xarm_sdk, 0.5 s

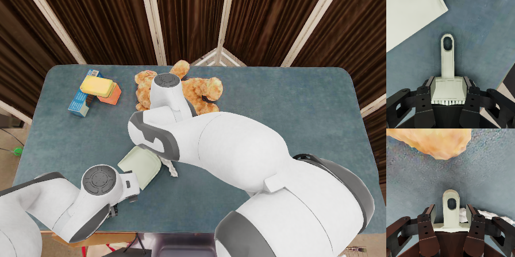R 494 137 42, -21 15 -97, -61 -79 1, 48. L 269 283 46, -6 23 -97, -93 -36 -2, 43. Camera 228 -1 863, 37 2 -93, 7 -100 0
right.set_servo_cartesian([494.1, 137.2, 42.3, 179.1, 14.7, -38.1])
right.set_gripper_position(481)
left.set_servo_cartesian([268.9, 282.5, 45.8, -178.6, 13.8, -68.7])
left.set_gripper_position(426)

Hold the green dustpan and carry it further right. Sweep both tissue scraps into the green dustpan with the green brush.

right.set_servo_cartesian([494.5, 136.9, 25.5, 180.0, 15.3, -37.2])
right.set_gripper_position(480)
left.set_servo_cartesian([274.7, 274.8, 25.2, -180.3, 12.0, -68.8])
left.set_gripper_position(422)
